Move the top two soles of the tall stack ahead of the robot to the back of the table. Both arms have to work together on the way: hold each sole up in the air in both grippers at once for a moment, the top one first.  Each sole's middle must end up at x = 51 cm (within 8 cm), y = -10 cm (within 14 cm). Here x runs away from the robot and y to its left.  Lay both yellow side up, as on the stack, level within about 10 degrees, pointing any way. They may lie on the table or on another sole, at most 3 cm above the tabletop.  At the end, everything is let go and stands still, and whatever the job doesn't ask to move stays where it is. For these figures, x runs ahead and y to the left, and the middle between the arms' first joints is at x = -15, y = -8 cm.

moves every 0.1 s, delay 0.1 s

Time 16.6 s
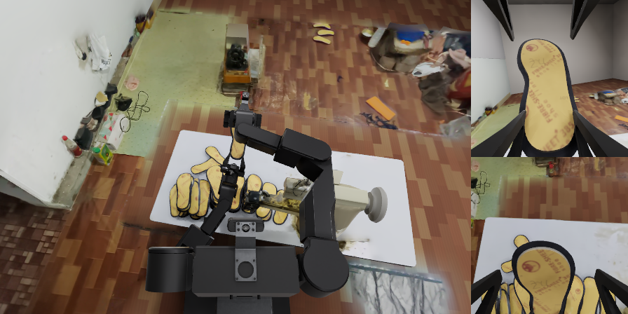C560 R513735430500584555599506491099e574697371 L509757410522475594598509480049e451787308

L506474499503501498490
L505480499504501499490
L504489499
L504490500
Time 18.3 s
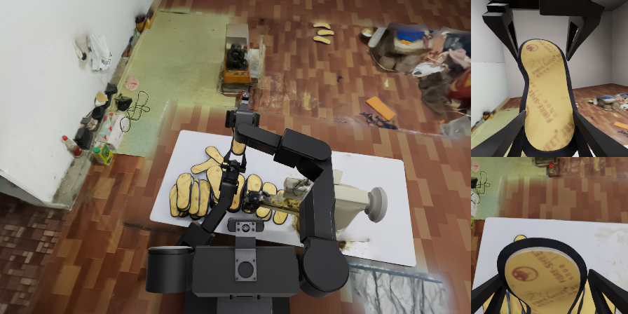C560 R513735430500584555599506492067e574697371 L511750410523472593597508479049e452786311

R500500500500500500494
R500500500499500500494
R501500500499501500494
R501500500500501500504
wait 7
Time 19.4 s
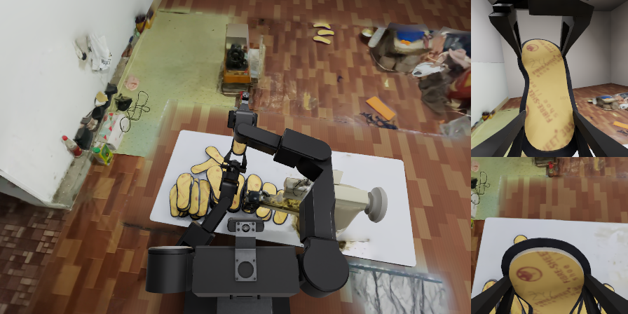C560 R513735430500584555599505491066e574697371 L511750410523472593597508479049e452786311

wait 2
L500500500500500500524
L500500500500500500524
L501501500500500500517
hold
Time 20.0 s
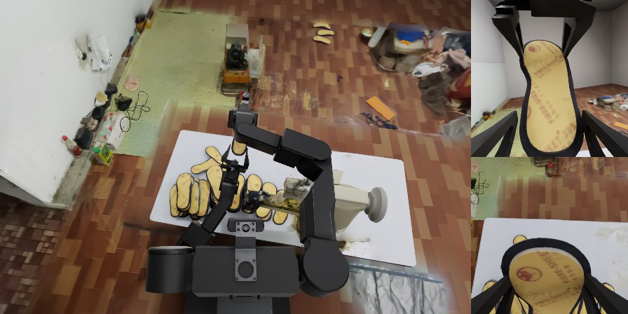C560 R514735430501584555599505490066e574696371 L511750410522472593597508479070e452786311

hold
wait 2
L500501499496499501500
L500501499491499501500
L500496498489499501500
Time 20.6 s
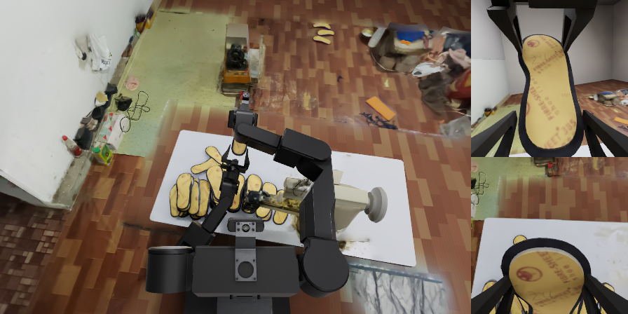C560 R514735430501584555599505490066e574696371 L511752411522480596598508480070e453786311

L500492498488498502500
L501490499487497502500
L501488499486497501500
L501489499486498501500e504492519
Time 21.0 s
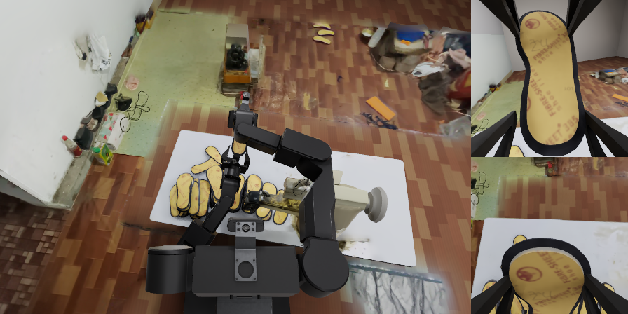C560 R514735430501584555599505490066e574696371 L510753410518506598598508482070e454785314

L500489499487498502500e502491522
L502490499487498503500
L501493499487498502500
L503493499490499501500
